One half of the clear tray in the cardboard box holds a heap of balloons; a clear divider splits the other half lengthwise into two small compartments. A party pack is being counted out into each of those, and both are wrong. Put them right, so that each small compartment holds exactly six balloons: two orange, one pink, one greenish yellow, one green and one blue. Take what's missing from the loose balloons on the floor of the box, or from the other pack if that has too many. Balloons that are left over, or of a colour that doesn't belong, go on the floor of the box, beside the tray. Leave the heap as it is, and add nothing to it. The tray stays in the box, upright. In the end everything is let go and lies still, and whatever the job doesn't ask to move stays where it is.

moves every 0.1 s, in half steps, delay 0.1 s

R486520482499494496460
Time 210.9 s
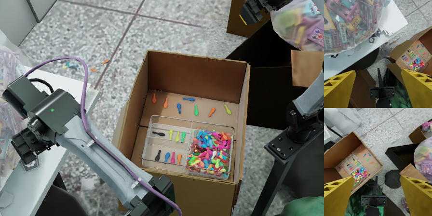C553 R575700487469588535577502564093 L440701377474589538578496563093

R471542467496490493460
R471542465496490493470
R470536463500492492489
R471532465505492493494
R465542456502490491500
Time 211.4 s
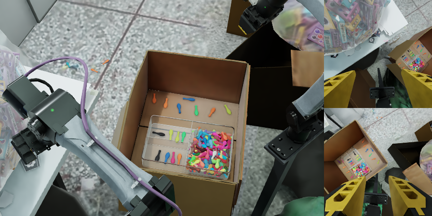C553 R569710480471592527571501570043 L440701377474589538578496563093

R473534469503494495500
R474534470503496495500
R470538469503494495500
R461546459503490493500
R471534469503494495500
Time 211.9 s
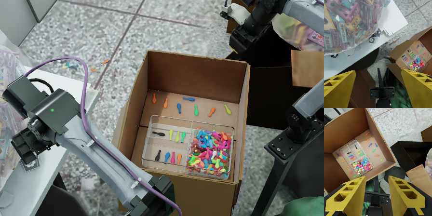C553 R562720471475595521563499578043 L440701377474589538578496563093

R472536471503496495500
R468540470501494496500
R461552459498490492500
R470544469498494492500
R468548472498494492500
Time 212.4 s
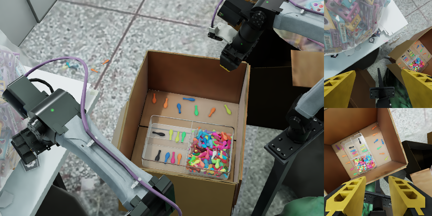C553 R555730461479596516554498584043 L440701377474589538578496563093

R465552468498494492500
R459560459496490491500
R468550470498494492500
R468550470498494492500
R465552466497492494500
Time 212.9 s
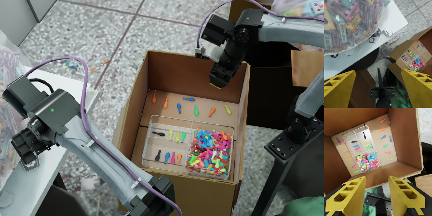C553 R549739454482598512547498588043 L440701377474589538578496563093

R464556460496490493500
R469552465496492493500
R474542470497494494500
R479534476497494496500
R483532477495496495500
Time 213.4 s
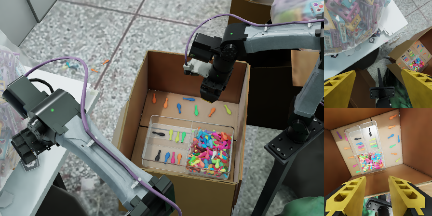C553 R542748447486599508540498592043 L440701377474589538578496563093

R488530480495496495500
R490526482495498495500
R492522481495498497500
R494520481495498495500
R496522480495498495500
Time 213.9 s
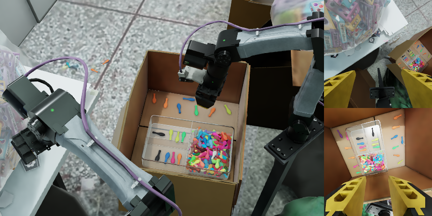C553 R539752445486599508537498593043 L440701377474589538578496563093

R496524480495496495500
R497518482495498495500
R501516485495498495500
R504512487495500495500
R504508489
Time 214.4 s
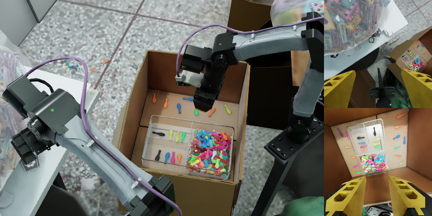C553 R538754444487599507536498593043 L440701377474589538578496563093

R504508489
R504508489
R504508491
R505506495
R506502497
R506502499
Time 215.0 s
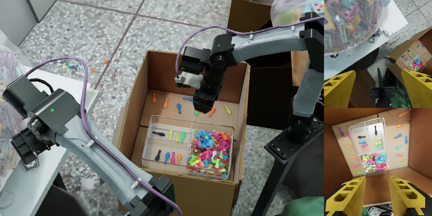C553 R537755442488599505536500593043 L440701377474589538578496563093

R506502499
R504502499
R504502499
hold
R487526507501496504479
R470550512502492510479
R466550513502492510490
R451554518505490515500
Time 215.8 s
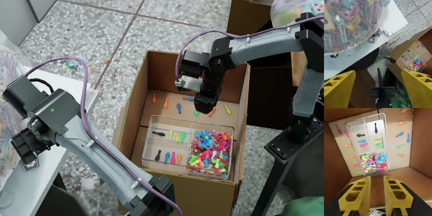C553 R538762442491599504535500594022 L440701377474589538578496563093

R437552523507488523500
R430562528507486525500
R440548526506488521500
R434546529507488523500
R431548532507488527500
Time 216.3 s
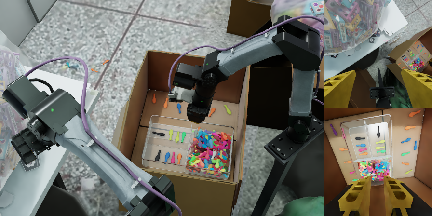C553 R531773443485599504529500596022 L440701377474589538578496563093

R429560534507486527500
R443548532506488521500
R437544533507488523500
R431544534507488527500
R433548533507488527500
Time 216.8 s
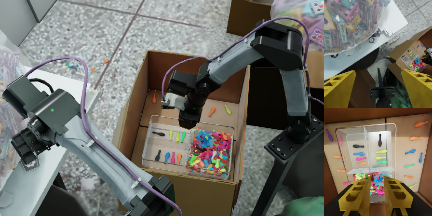C553 R524786446477597504523501597022 L440701377474589538578496563093

R439544532507490525500
R450520528506492521500
R452512526506494519500
R456510525506494519500
R456514525505494517500
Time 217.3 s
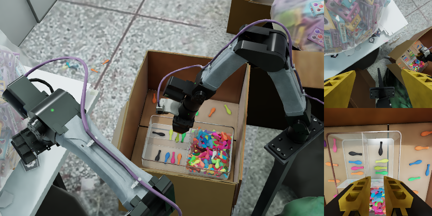C553 R518795448470595504519501598022 L440701377474589538578496563093

R458512527507494515500
R460506526507496515500
R458500527505496517500
R454498527505496517500
R454498527505496517500
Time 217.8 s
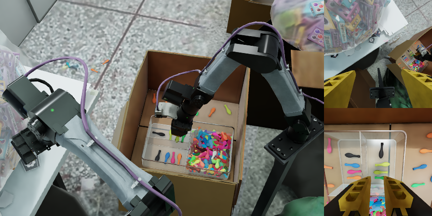C553 R516800449468595504516501599022 L440701377474589538578496563093

R456498527505496515500
R458492527505498515500
R460486526505498515500
R464484523507498513500
R466484523505498513500
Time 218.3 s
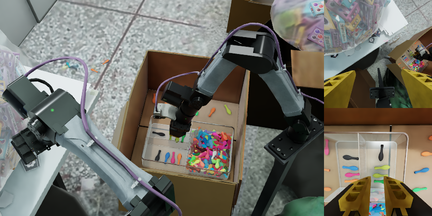C553 R515802449467594504515501599022 L440701377474589538578496563093

R466484523505498513500
R466484523505498513500
R471486520504500511500
R482492512504500507500
R493498504
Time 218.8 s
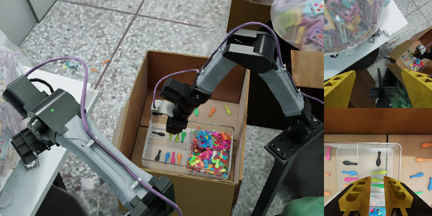C553 R511800452462592506515500599022 L440701377474589538578496563093

hold
hold
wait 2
R491518504
R485534505
R485534505
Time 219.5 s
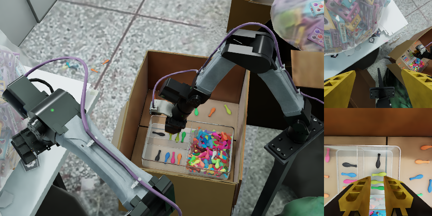C553 R510801452461592506515500599022 L440701377474589538578496563093

R489532504
R485524505
R481520506
R485520505
R491516504
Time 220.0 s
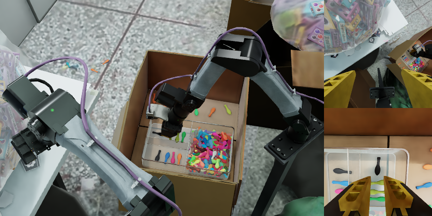C553 R507808453462592506515500599022 L440701377474589538578496563093

R492516502
R492516502
R494516501
R494514501
R498508500
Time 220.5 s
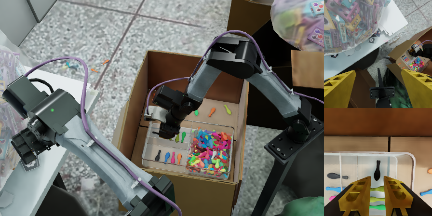C553 R505811454462592506515500599022 L440701377474589538578496563093

R498504500
hold
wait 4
R500508498
R500514498
R498518498
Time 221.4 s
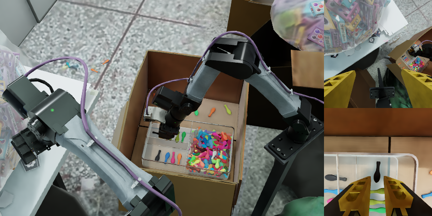C553 R505813454461592506515500599022 L440701377474589538578496563093

R496518499
R494516499
R498522498
R506524497
R511524494
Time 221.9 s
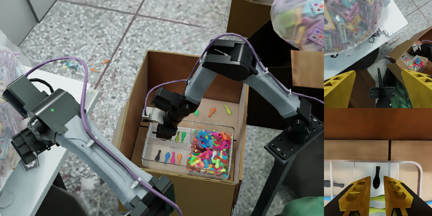C553 R502814454459591507515499599022 L440701377474589538578496563093

R517524493498500492500
R521524492498500490500
R523524491498500490500
R523524491498500490500
R525524491498500490500
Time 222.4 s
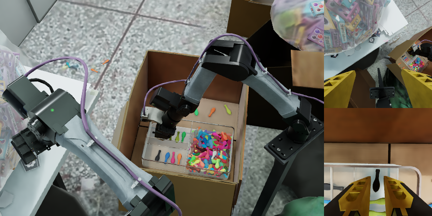C553 R501814455458590507515499599022 L440701377474589538578496563093

R525524491498500490477
R523524491498500490477
R525524491498500490491
R525524491498500490491
R525524491498500490491
R525524493498502490491
R525524491498500490491
R525524491498500490491
R525524491498500490491
R525522491498500490491
R525522491498500490491
R525524491498502490491
R537498491498500490491
R547472489498500490491
R564434485498500490491
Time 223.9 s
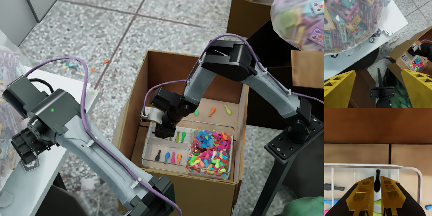C553 R501814454457590506514500599009 L440701377474589538578496563093

R577394485498500490491
R554384518
R519388555
R512416571
R515448577496502499491
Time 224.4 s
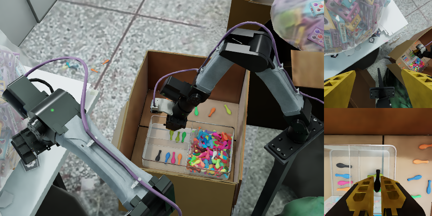C553 R512802457462592507516499599009 L440701377474589538578496563093

R500458575490502502491
R485456580489502508491
R481490571485504509491
R490530551480506504491
R496552529477504498491
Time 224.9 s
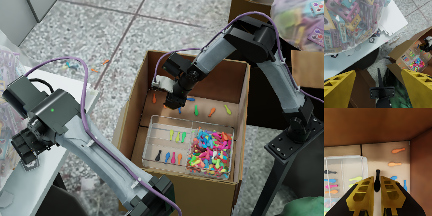C553 R510798476459591507523503597009 L440701377474589538578496563093

R495550507480504500491
R487532498484504503491
R481518496487504507491
R478512500489504508491
R476504503492506510491
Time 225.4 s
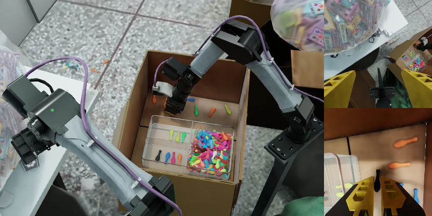C553 R512812477463593498526513596009 L440701377474589538578496563093

R476494505494504511491
R477492507496504511491
R477492509498504511491
R477494509498504511491
R479498506498504509491
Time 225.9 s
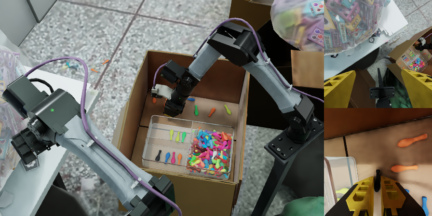C553 R511815477462593496527515595009 L440701377474589538578496563093

R477498507498504509491
R479494506500502508491
R483494505500502508491
R488494502499502506491
R488494502499502506491
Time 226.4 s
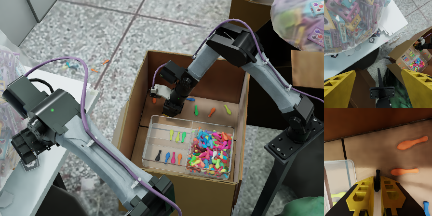C553 R509815477461592496527515595009 L440701377474589538578496563093

R488494502499502506491
R488494502
R490494500
R492494500
R494494499
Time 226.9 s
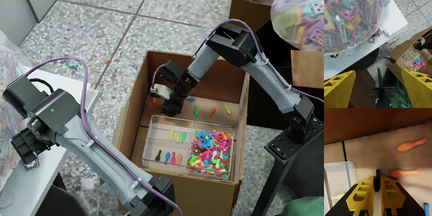C553 R508815478460592497528515595009 L440701377474589538578496563093

R496496499
R496496499
R498496498
hold
hold
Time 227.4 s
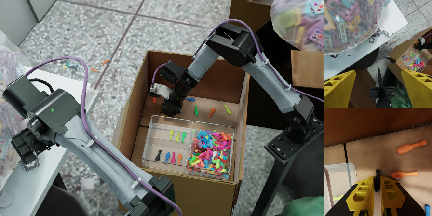C553 R508815478458591497528516595009 L440701377474589538578496563093

hold
R502498500500500498514
R502498500500500498514
R508470500501510496511
R515444503502518491500
R525406505504532489500
R530372508508542486500
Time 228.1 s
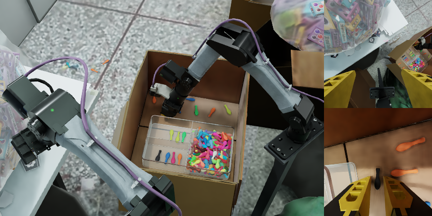C553 R509813477460592497532517593022 L440701377474589538578496563093

R535358491509548486514
R541368472511550486514
R556414444509548482507
R563452428506548480500
R562476433507544482500
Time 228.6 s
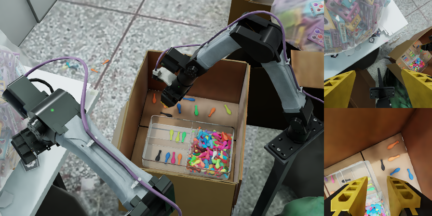C553 R511790472463592510554512583035 L440701377474589538578496563093

R560484433509544486500
R551480437515546491500
R544478443515544495500
R518478486518548497500
R498480533520554498500
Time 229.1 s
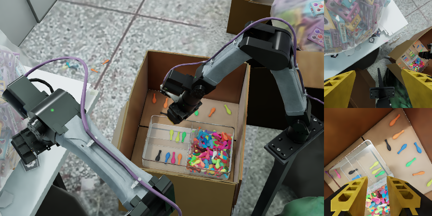C553 R518789455473595518571507570035 L440701377474589538578496563093

R484484574522556498500
R476496596522552498500
R490510596519546492500
R508530592518542490500
R511538579518538490500
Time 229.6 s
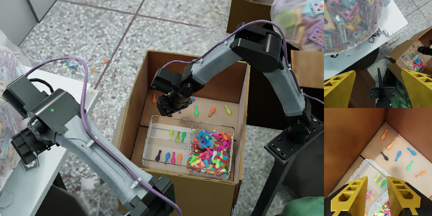C553 R510788465476592532587506549035 L440701377474589538578496563093

R511540569518532490500
R508532562517528493500
R506522554518524497500
R507516547518522499500
R508514543516518499500
